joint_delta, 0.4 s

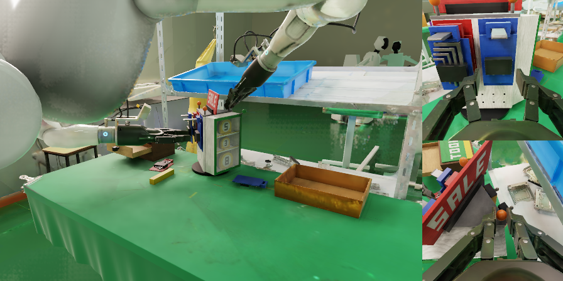R joints 118 -41 -90 77 -54 -50 32, 505 -53 248, 30 69 -65, 94 -35 6, 16. L joints -26 42 55 -76 -23 49 86, 370 44 149, 69 -72 -7, -73 -69 -1, 55. Camera -435 -534 422, 82 49 -28, 51 -86 0

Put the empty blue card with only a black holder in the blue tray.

R500502501502499505501499 L479517502493502470500499
